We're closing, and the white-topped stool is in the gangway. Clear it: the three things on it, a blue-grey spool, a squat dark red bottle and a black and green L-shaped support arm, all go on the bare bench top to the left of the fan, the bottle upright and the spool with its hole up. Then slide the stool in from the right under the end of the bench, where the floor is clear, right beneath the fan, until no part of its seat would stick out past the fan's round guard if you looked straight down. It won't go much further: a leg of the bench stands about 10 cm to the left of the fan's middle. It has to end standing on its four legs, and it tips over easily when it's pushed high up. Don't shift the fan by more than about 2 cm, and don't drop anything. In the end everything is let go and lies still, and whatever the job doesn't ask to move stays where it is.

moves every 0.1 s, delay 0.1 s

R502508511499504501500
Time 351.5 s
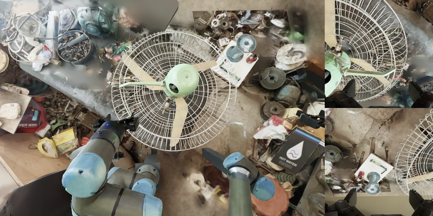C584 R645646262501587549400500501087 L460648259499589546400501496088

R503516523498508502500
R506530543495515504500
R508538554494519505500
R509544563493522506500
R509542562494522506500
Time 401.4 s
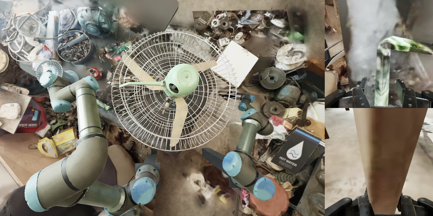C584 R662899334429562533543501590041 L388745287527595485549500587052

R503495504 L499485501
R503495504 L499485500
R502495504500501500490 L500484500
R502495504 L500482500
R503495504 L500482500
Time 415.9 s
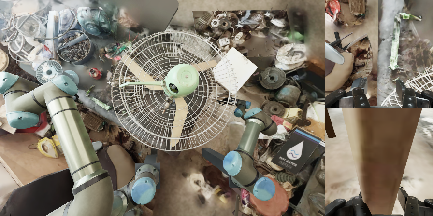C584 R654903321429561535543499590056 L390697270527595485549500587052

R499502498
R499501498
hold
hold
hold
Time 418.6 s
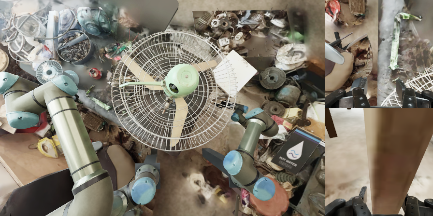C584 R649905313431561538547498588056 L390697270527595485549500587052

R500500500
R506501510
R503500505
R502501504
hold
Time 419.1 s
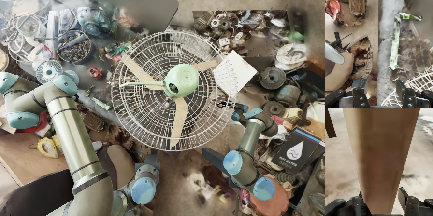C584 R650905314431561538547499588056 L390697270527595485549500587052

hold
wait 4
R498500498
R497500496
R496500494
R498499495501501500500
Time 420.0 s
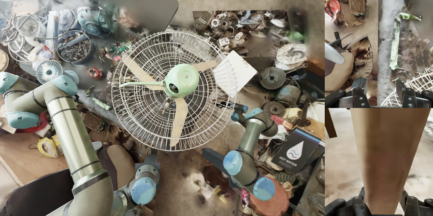C584 R649905313430561538547499588056 L390697270527595485549500587052

R499499496
R499499497
R499500497
R499500497
R499500497
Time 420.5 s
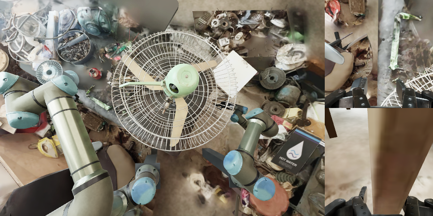C584 R648905311431561539548498588056 L390697270527595485549500587052

R498500496
R498500496
R498500496499501500500
R498501496
R498501496
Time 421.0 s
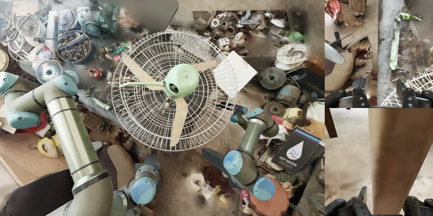C584 R648905310431561540549498587056 L390697270527595485549500587052

R498501496
R497501495
R497501495
R497501495
R497501495
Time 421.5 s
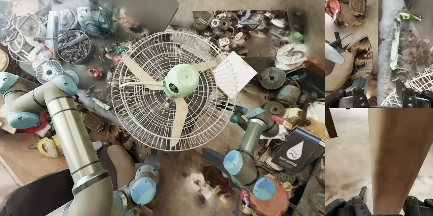C584 R647905309432561540549498587056 L390697270527595485549500587052

R497501495500501500500
R497501495
R497501495
R496501494
R496501494
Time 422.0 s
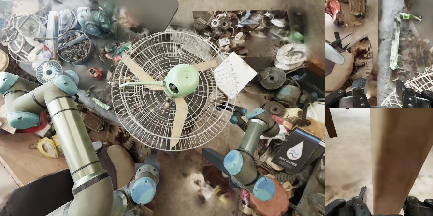C584 R647904308432561541549497587056 L390697270527595485549500587052

R497501495
R497501496
R497501495
R497501495499501501500
R497501495
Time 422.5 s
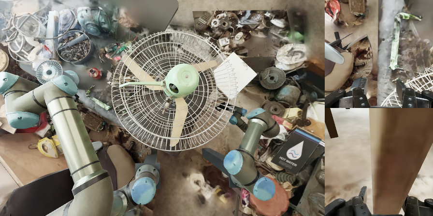C584 R646904307432561541549497587056 L390697270527595485549500587052

R497501495
R497501495
R497502495
R497502495
R496501494
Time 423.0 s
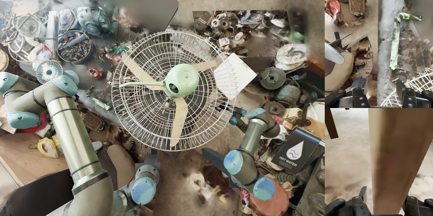C584 R645904306432561541550498586056 L390697270527595485549500587052

R496501494
R496501494499501500500
R497502495
R497501495
R497501495
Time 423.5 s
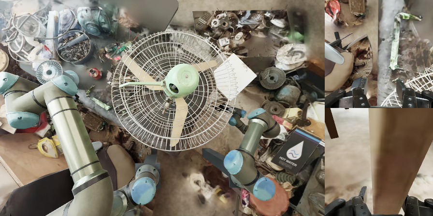C584 R645904304433561541551498586056 L390697270527595485549500587052

R497501494
R497502495
R497502495
R497501495
R496501494500501501500
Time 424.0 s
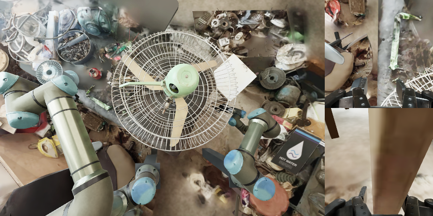C584 R644904303433561542551498586056 L390697270527595485549500587052

R496501494
R497501495
R496502494
R496502494
R496502494
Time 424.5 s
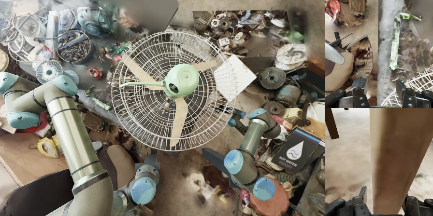C584 R644904302433561543552497586056 L390697270527595485549500587052

R496502494
R496502494
R496502494
R495502493499501500500
R496502493
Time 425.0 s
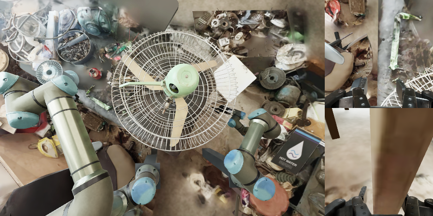C584 R643904301433561543552497585056 L390697270527595485549500587052

R496501494
R496502494
R496502494
R496502494
R496501494
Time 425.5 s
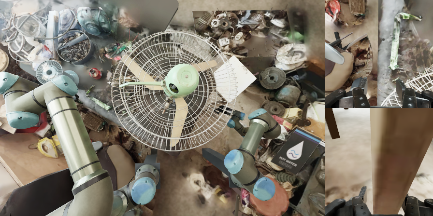C584 R643904300434561543553497585056 L390697270527595485549500587052

R495501494
R496501494
R496502495499501501500
R496501495
R496501495
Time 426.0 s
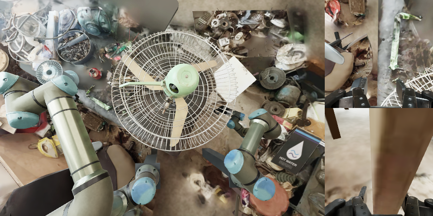C584 R642904299434561543553497585056 L390697270527595485549500587052

R497502495
R497502495
R497501495
R497501495
R497501495
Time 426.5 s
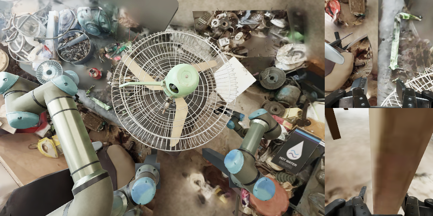C584 R641904297434561543553498585056 L390697270527595485549500587052

R497501496
R497501496
R497501496
R497501496
R497501496
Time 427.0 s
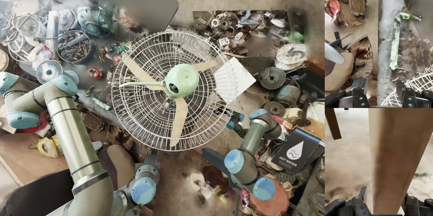C584 R641904297434561543553498585056 L390697270527595485549500587052

R497501496
R497501496500501500500
R497501496
R498502497
R498502497
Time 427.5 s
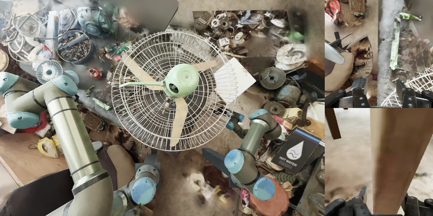C584 R640904296434561544554497584056 L390697270527595485549500587052

R498502497
R498501497
R498501497
R498502497
R498502498
R498502498
R498501498
R498501498
R498501498
R498501498
R498501497
R497501496
R497501495
R497501495
R498501495
R498501495
R498501495
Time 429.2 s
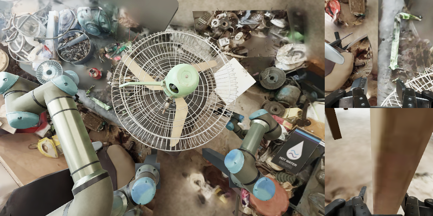C584 R640904295434561544554497584056 L390697270527595485549500587052

R498501495
R498501495
R498501495
R497501495
R497501495
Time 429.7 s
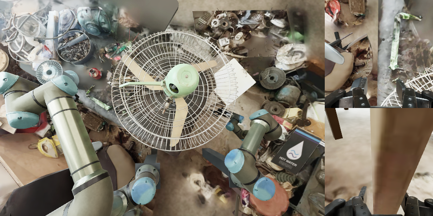C584 R640904294434561544554497584056 L390697270527595485549500587052

R498501495
R498501495
R498501495
R497500495
R497500495
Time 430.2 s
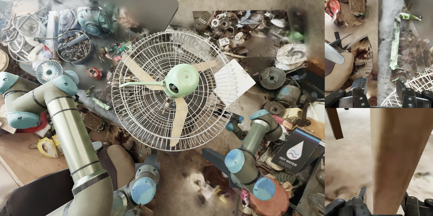C584 R639904292434561544554497584056 L390697270527595485549500587052

R498500495
R499501496
R499501496
R498501496
R498500495
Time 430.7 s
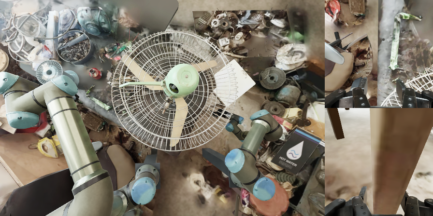C584 R639904291434561544554497584056 L390697270527595485549500587052

R498500494
R498501495
R498501496
R498501496
R498501495
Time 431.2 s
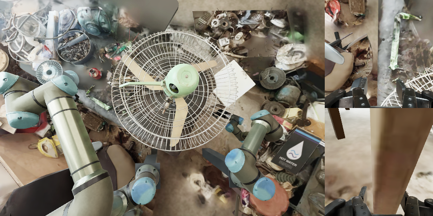C584 R639904290434561544554497584056 L390697270527595485549500587052

R497501495
R497501495499501501500
R497501494
R497501494
R497501494
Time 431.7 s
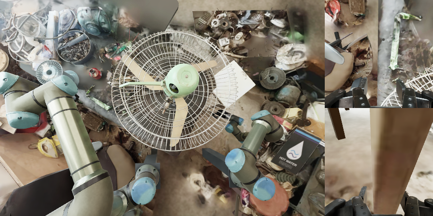C584 R638904288434561545555498584056 L390697270527595485549500587052

R497501495
R497501494
R497501495
R497501494
R497501495
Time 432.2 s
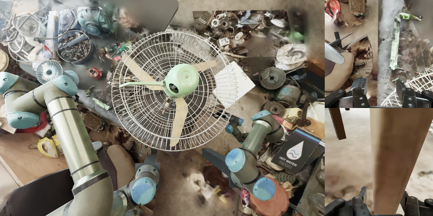C584 R638904287434561545555498584056 L390697270527595485549500587052

R497501494
R497501495
R497501494
R497501495
R497501495
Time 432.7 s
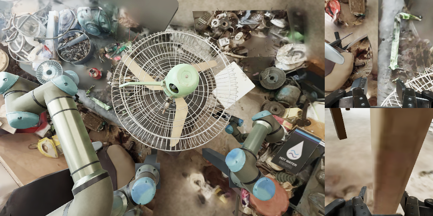C584 R638904286434561545555498584056 L390697270527595485549500587052

R497501495
R497501494
R497501494
R497501494
R497501495
